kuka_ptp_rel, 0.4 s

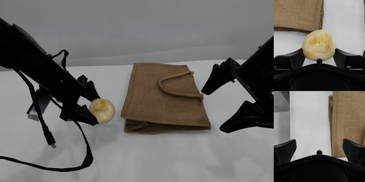R joints 7 88 -38 42 43 74, 224 -152 174, 3 48 -88, 100 -6 1, 99. L joints -12 107 -46 -49 36 -64, 282 139 113, 3 -46 -89, -100 -4 -2, 64. Camera 19 8 393, 77 3 -63, -1 -100 -5

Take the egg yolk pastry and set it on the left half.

R: PTP_REL {A1 -2.07, A2 -1.06, A3 0.03, A4 -0.96, A5 1.81, A6 -0.92}
R: GRIP(99.5)
L: PTP_REL {A1 6.15, A2 7.00, A3 0.68, A4 -5.57, A5 -2.61, A6 13.75}
L: GRIP(57.1)
